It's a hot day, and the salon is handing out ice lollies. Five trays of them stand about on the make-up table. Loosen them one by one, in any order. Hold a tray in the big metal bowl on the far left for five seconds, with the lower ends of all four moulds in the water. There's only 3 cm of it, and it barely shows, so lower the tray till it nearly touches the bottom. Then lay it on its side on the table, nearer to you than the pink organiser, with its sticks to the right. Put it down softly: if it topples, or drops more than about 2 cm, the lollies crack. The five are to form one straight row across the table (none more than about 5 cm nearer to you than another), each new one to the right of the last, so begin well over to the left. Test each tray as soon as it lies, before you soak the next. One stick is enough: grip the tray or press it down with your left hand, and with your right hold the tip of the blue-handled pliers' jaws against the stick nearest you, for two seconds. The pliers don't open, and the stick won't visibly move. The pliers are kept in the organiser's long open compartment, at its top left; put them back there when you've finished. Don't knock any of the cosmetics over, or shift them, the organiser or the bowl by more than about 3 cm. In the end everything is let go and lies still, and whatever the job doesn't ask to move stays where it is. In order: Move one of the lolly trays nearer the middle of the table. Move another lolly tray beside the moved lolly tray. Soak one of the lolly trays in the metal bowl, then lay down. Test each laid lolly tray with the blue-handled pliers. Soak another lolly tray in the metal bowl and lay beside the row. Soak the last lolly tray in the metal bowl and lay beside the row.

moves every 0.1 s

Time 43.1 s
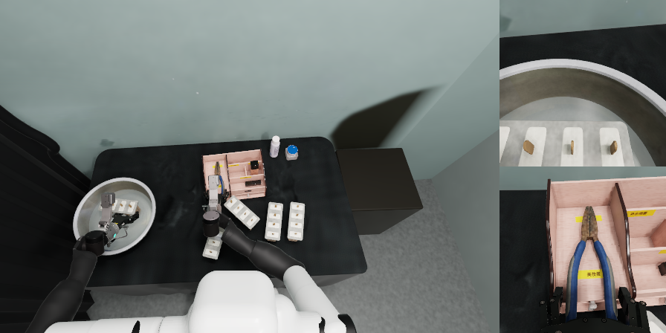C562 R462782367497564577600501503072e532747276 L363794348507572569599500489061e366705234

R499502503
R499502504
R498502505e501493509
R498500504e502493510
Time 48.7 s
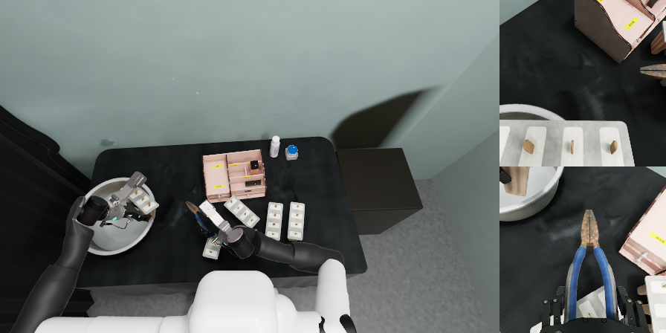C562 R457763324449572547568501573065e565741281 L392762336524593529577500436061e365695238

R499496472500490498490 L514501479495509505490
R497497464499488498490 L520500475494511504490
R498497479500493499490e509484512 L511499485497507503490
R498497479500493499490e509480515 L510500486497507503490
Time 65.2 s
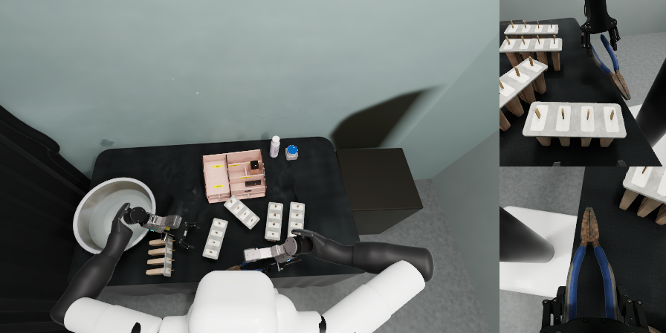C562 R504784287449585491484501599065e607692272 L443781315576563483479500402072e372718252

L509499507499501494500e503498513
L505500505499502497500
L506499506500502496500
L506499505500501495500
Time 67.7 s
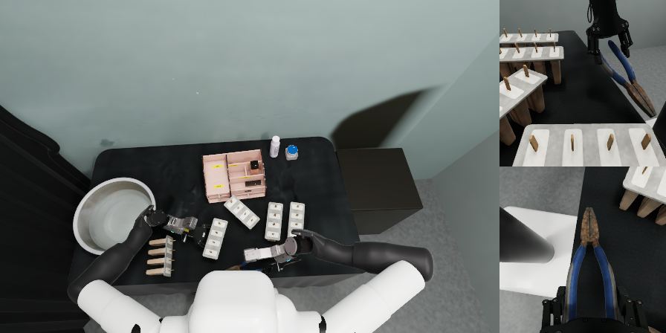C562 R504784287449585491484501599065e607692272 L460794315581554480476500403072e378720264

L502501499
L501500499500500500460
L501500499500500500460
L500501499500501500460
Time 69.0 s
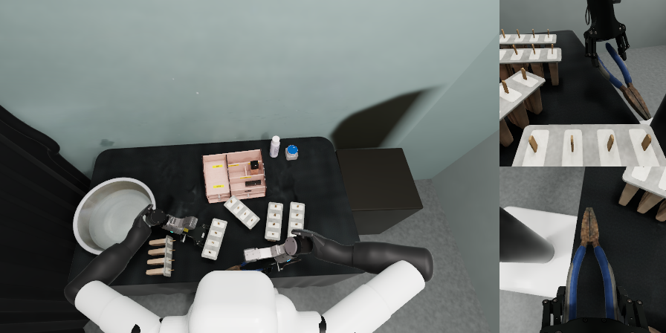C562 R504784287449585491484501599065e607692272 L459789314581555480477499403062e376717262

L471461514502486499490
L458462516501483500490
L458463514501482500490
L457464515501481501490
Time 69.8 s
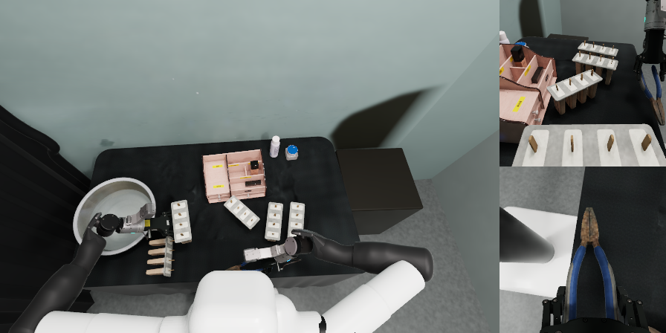C562 R504784287449585491484501599065e607692272 L429766325581556518521500402062e365696241

L481488508500492500490
L479491509501492500490
L473491511501489500490
L465491513501487501490
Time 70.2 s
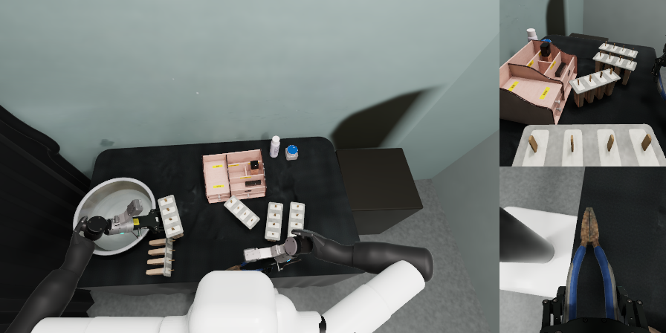C562 R504784287449585491484501599065e607692272 L417762330577556530537500407062e365691237

L479494507500492500490
L478497508500492500490
L471497511500490500490
L463497513500488500490
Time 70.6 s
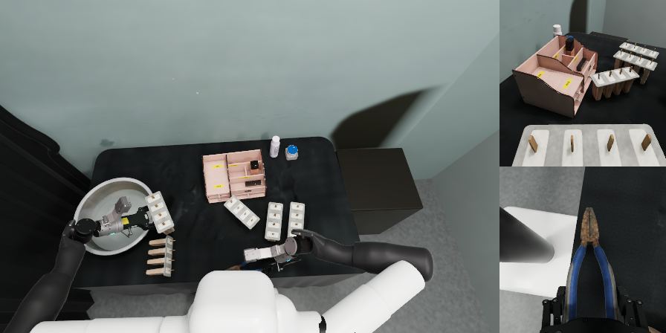C562 R504784287449585491484501599065e607692272 L407761333572557540549500413062e365689235

L478498508501492500490
L478499508501492500490
L472498510500490499490
L463498512500487500490
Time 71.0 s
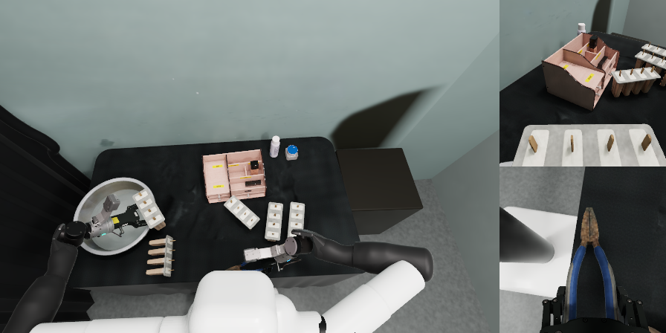C562 R504784287449585491484501599065e607692272 L396761337566557549560499420062e365688234

L476498508501492500490
L477498508501492500490
L471498511500490500490
L464499512500488501490
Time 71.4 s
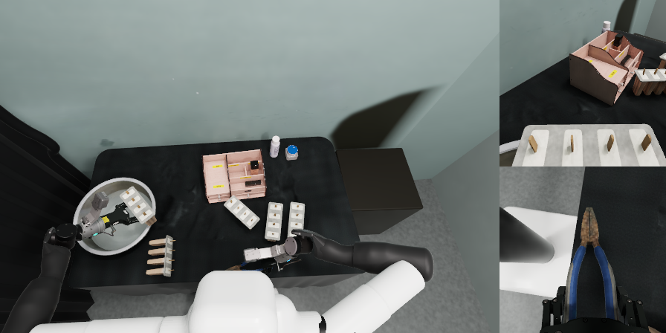C562 R504784287449585491484501599065e607692272 L384761341558557558570500429062e365688234

L478498509501492500490
L479501508501492500490
L472504511500489500490
L466506512500487500490
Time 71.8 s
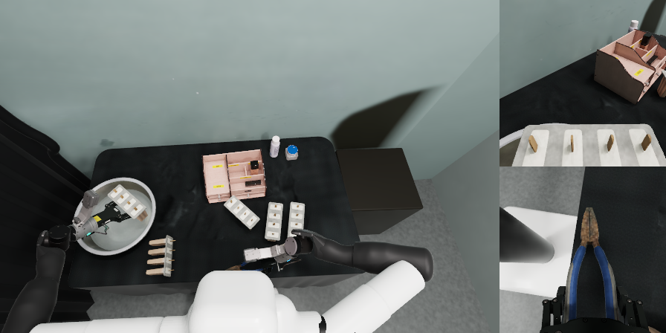C562 R504784287449585491484501599065e607692272 L373763344549558565580500440062e365688234

L470512511501487499490
L473519510500487500490
L476521509500488500490
L480524508500488499490
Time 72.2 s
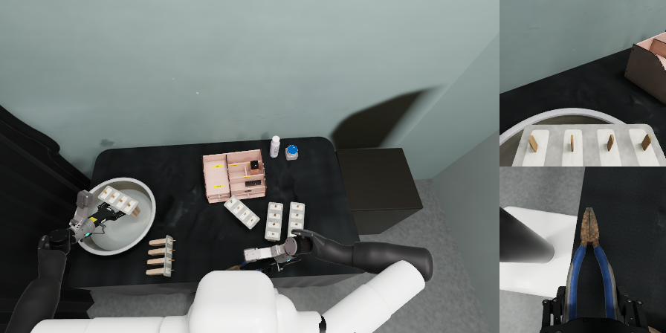C562 R504784287449585491484501599065e607692272 L361770348536558573590500456062e365692236

L482528507500489499490
L487527505500491500490
L490524505500493500490
L494521504501496499490
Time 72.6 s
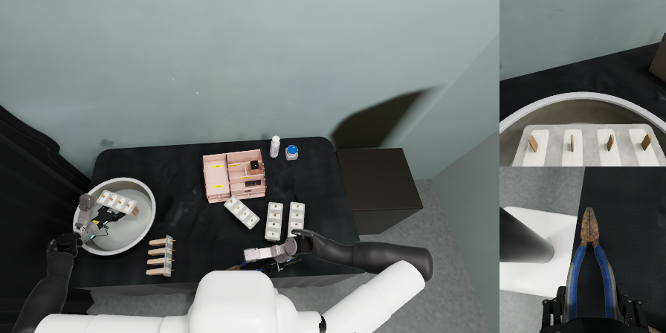C562 R504784287449585491484501599065e607692272 L356781350527558577594500466062e365697240

L496518503501497499490
L497512503
L499509503
L500508503
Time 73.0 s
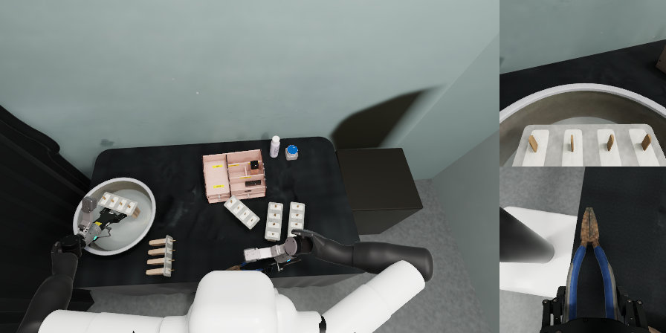C562 R504784287449585491484501599065e607692272 L355787350526558577595500468062e366700242

L501508502
L501506502
L501505502
L501506502
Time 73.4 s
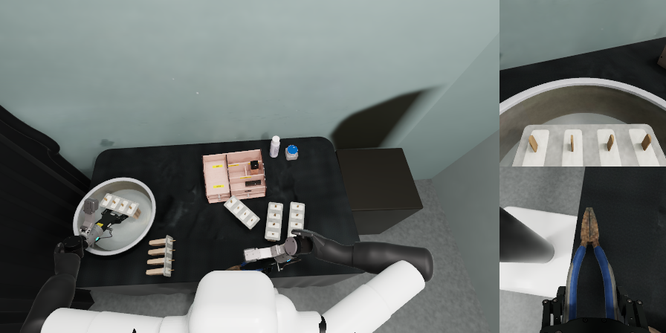C562 R504784287449585491484501599065e607692272 L355790350526558577595500468062e366703243

L501506502
L500503501
L500500502
L500498502
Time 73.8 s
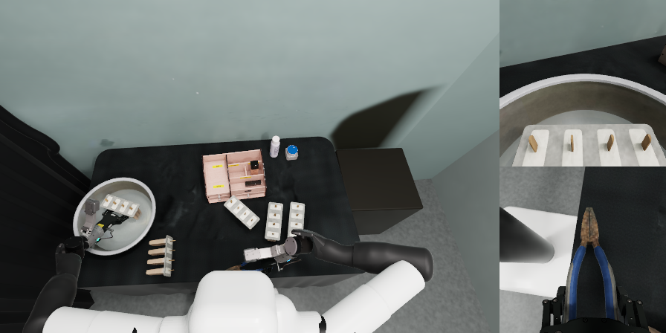C562 R504784287449585491484501599065e607692272 L355792350526558577595500468062e366704244

L501498502
L501498502
L501498502
L501498502
L500498502
L500499502
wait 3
R486500499
R475500499
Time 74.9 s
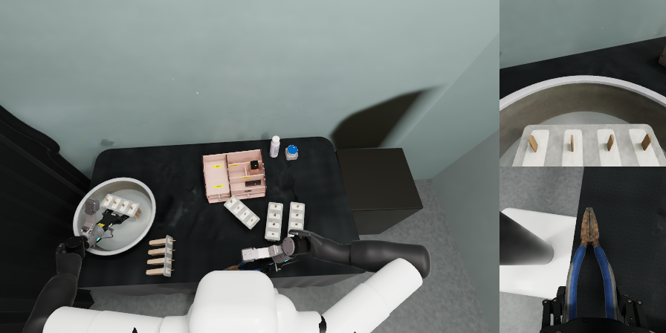C562 R500784287449585491484501599065e605693275 L355792351526558578595500468062e366704244

R475499498
R481500500
R483500500
R486500500
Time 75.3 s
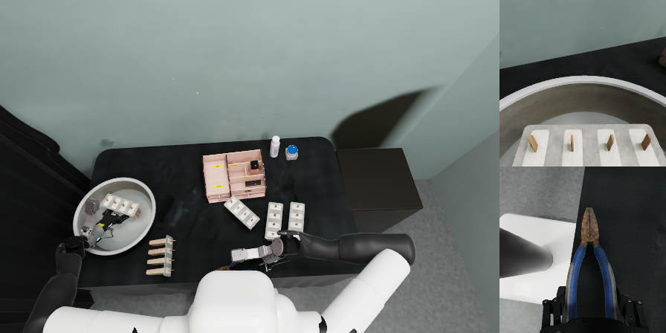C562 R492784287449585491484501599065e599695282 L355792351526557578595500468062e366704244

R489500500
R491500500
R492500500
R492500500
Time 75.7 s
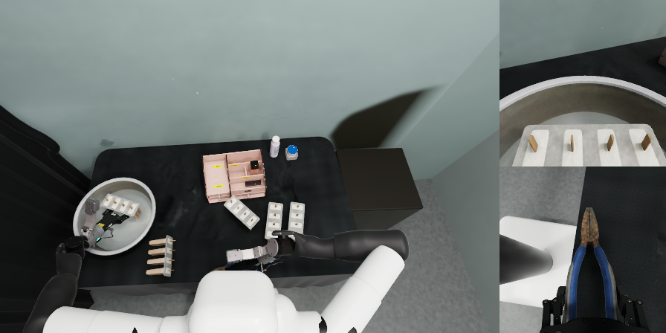C562 R488784286449585491484501599065e596696285 L355792351526557578595500468062e366704244

R492500501
R493500501
R496500501
R498500501
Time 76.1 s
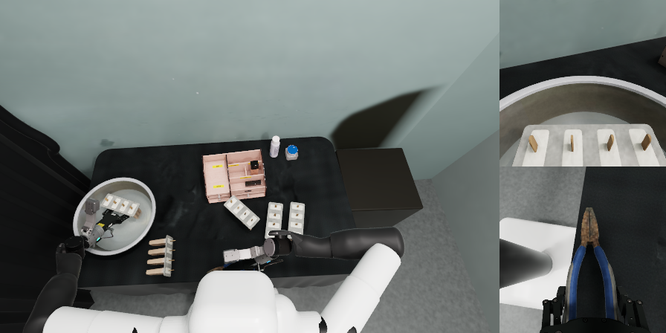C562 R486784286449585491483501599065e595697286 L355792351526557578595500468062e366704244

hold
hold
hold
hold
hold
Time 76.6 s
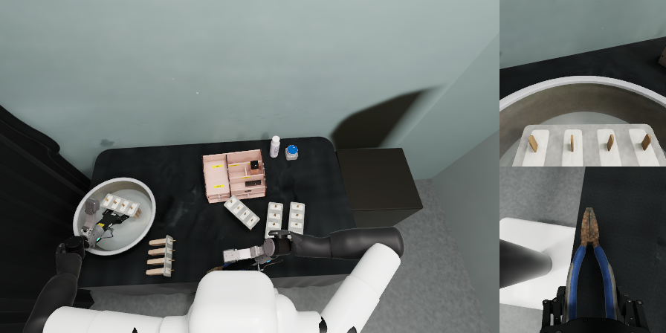C562 R486784287449585491484501599065e594697286 L355792351526557578595500468062e366704244

hold
hold
hold
hold
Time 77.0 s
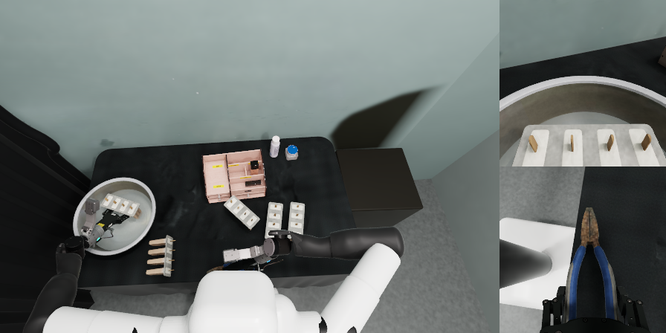C562 R486784287449585491484501599065e594697286 L355792351526557578595500468062e366704244

hold
hold
hold
hold
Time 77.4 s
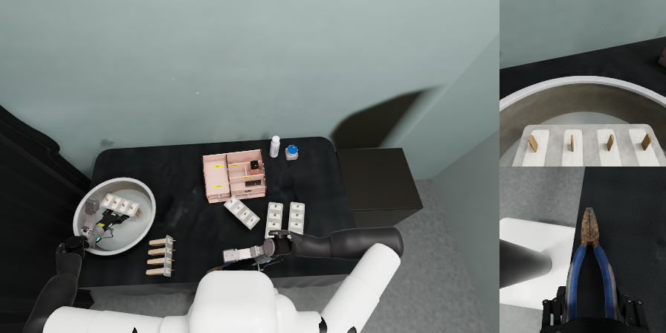C562 R486784287449585491484501599065e594697286 L355792351526557578595500468062e366704244

hold
hold
hold
hold
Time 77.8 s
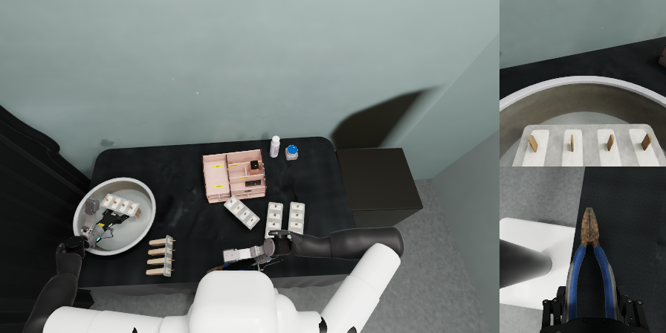C562 R486784287449585491484501599065e594697286 L355792351526557578595500468062e366704244

hold
hold
hold
hold
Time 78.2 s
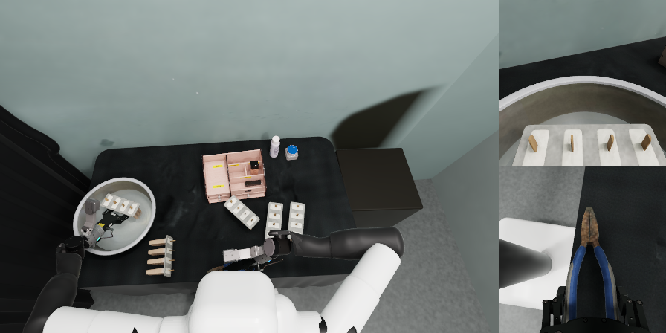C562 R486784287449585491484501599065e594697286 L355792351526557578595500468062e366704244

hold
hold
hold
hold
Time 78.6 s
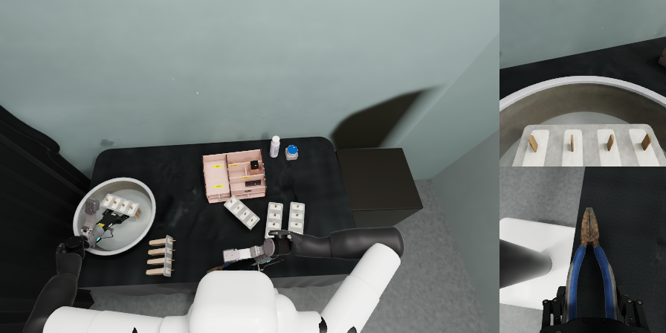C562 R486784287449585491484501599065e594697286 L355792351526557578595500468062e366704244

hold
hold
hold
hold
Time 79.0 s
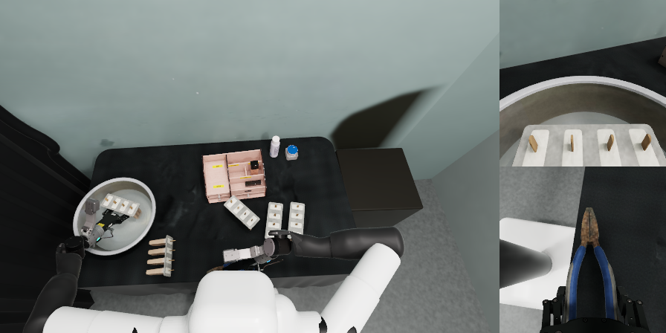C562 R486784287449585491484501599065e594697286 L355792351526557578595500468062e366704244

hold
hold
hold
hold
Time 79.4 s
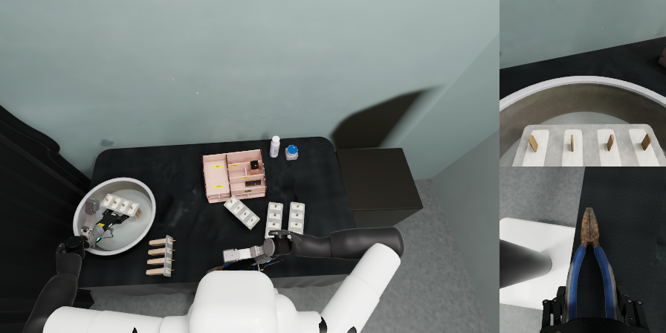C562 R486784287449585491484501599065e594697286 L355792351526557578595500468062e366704244

hold
hold
hold
hold
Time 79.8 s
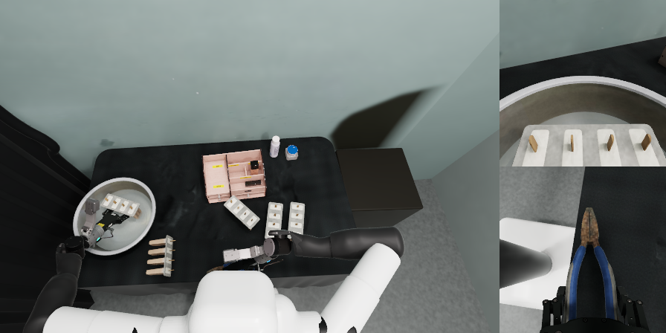C562 R486784287449585491484501599065e594697286 L355792351526557578595500468062e366704244

hold
hold
hold
hold
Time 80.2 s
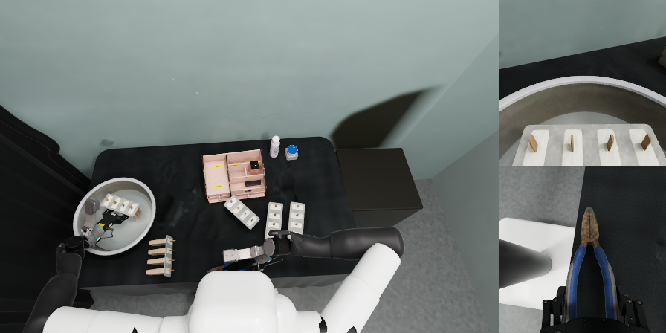C562 R486784287449585491484501599065e594697286 L355792351526557578595500468062e366704244

hold
hold
hold
hold
